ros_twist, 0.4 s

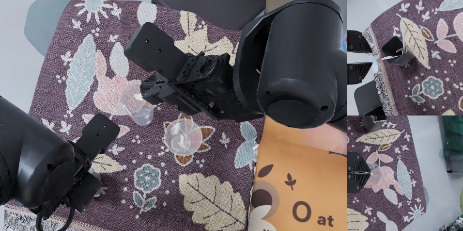R 403 89 322, 16 53 -84, 96 -28 0, 1. L 179 199 243, -14 22 -97, -43 -89 -14, 17. Camera 206 3 923, 24 5 -97, 19 -98 0

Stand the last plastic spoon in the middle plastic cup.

right_twist: {linear: {x: 0.024, y: -0.001, z: -0.043}, angular: {x: -0.03, y: 0.01, z: 0.35}}
right_gripper: {position: 0.000}
left_twist: {linear: {x: 0.032, y: -0.007, z: -0.091}, angular: {x: -0.02, y: 0.01, z: 0.02}}
left_gripper: {position: 0.018}
